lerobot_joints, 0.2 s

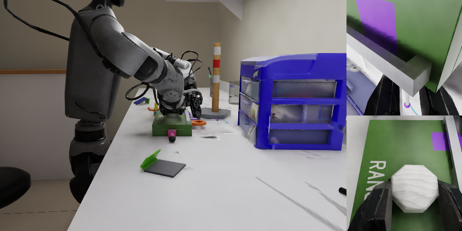R joints -34 -64 56 -28 42 16 22, 194 -24 48, 13 81 -57, 99 -16 0, 38. L joints -71 52 -77 22 50 -47 0, 290 30 16, 8 -70 -71, 11 72 -69, 14. Camera 85 -795 208, 14 97 -21, 99 -14 0
{"right_j1.pos": -34.0, "right_j2.pos": -64.5, "right_j3.pos": 55.7, "right_j4.pos": -28.2, "right_j5.pos": 42.0, "right_j6.pos": 15.7, "right_j7.pos": 21.6, "right_grip.pos": 47, "left_j1.pos": -70.7, "left_j2.pos": 51.7, "left_j3.pos": -77.2, "left_j4.pos": 22.1, "left_j5.pos": 50.4, "left_j6.pos": -47.5, "left_j7.pos": 0.2, "left_grip.pos": 17}

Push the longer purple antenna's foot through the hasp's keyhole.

{"right_j1.pos": -34.0, "right_j2.pos": -64.5, "right_j3.pos": 55.7, "right_j4.pos": -28.2, "right_j5.pos": 42.0, "right_j6.pos": 15.7, "right_j7.pos": 21.7, "right_grip.pos": 0, "left_j1.pos": -70.7, "left_j2.pos": 51.7, "left_j3.pos": -77.2, "left_j4.pos": 22.0, "left_j5.pos": 50.4, "left_j6.pos": -47.5, "left_j7.pos": 0.2, "left_grip.pos": 0}
